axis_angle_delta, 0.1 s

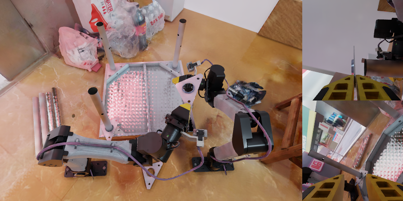R 333 -129 270, 23 97 -4, 50 -15 -85, 27. L 118 -129 408, 81 -56 18, 7 -21 -97, 2. Camera -145 4 900, 51 -2 -86, -4 -100 0

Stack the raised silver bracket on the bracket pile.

right position: -0.6 1.0 8.5; rotation: 0.24 -0.96 -0.13 11.1; gripper: 6.7
left position: 1.8 5.2 5.2; rotation: -1.00 0.01 -0.06 7.0; gripper: 0.0
